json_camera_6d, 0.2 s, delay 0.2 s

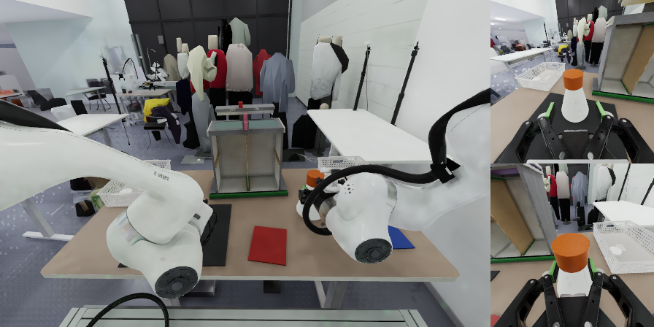R 243 87 731, -2 -26 97, 100 -5 0, 61. L -200 123 662, -26 -23 94, 96 -16 23, 81. Camera 547, -4 -88 -47
{"right": {"position": [0.243, 0.087, 0.731], "rotation": [-0.048, -0.964, -0.262, 0.999, -0.051, 0.002], "gripper": 0.061}, "left": {"position": [-0.200, 0.123, 0.662], "rotation": [-0.096, -0.959, -0.266, 0.961, -0.159, 0.226], "gripper": 0.081}}

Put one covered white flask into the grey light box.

{"right": {"position": [0.195, 0.052, 0.727], "rotation": [-0.046, -0.965, -0.258, 0.999, -0.048, 0.001], "gripper": 0.022}, "left": {"position": [-0.199, 0.122, 0.662], "rotation": [-0.096, -0.959, -0.266, 0.961, -0.159, 0.226], "gripper": 0.081}}
